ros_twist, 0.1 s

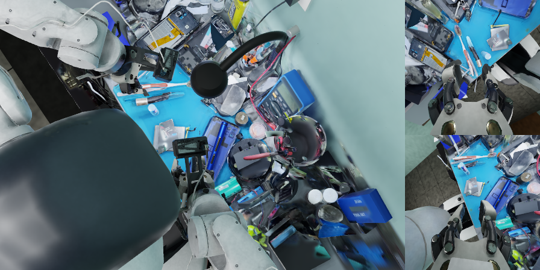R 225 25 136, 13 69 -72, 87 -42 -24, 35. L 262 233 125, 27 -30 -92, -74 -67 0, 44. Camera 190 -96 1269, 9 13 -99, 82 -58 0

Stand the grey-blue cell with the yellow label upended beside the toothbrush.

finished: true
